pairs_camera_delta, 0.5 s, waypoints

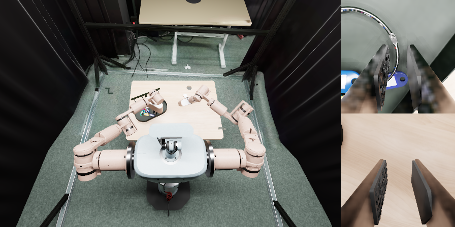R 112 -93 1456, -18 2 98, 93 -31 18, 24. L -132 -10 1515, -2 42 91, 86 47 -20, 17. Camera 1357, 2 -47 -88

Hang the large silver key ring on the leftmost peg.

R: position x=+0 y=+0 z=+0 grip=-1 | L: position x=+0 y=+2 z=+4 rotation rx=+0.2 ry=+0.4 rz=+0.1 grip=+1
